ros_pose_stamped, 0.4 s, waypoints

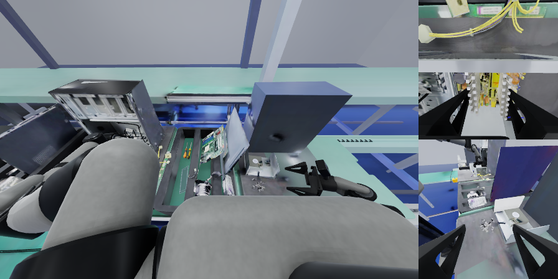R 291 -266 137, 32 88 -34, 94 -34 0, 90. L 453 480 43, 0 -14 -99, -100 2 0, 68. Base. Camera 63 62 603, 70 1 -72, 1 -100 -1
right_pose: {position: {x: 0.2906, y: -0.2662, z: 0.1370}, orientation: {x: -0.670, y: -0.472, z: -0.470, w: 0.327}}
right_gripper: {position: 0.0895}
left_pose: {position: {x: 0.4533, y: 0.4797, z: 0.0434}, orientation: {x: 0.699, y: -0.711, z: 0.051, w: 0.048}}
left_gripper: {position: 0.0678}
base: {forward: 0.0000, left: 0.0000, turn_left: 0.000}

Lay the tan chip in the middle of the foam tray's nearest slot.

right_pose: {position: {x: 0.2907, y: -0.2662, z: 0.1369}, orientation: {x: -0.670, y: -0.472, z: -0.470, w: 0.327}}
right_gripper: {position: 0.0894}
left_pose: {position: {x: 0.4558, y: 0.4654, z: 0.1286}, orientation: {x: 0.714, y: -0.700, z: 0.022, w: 0.011}}
left_gripper: {position: 0.0683}
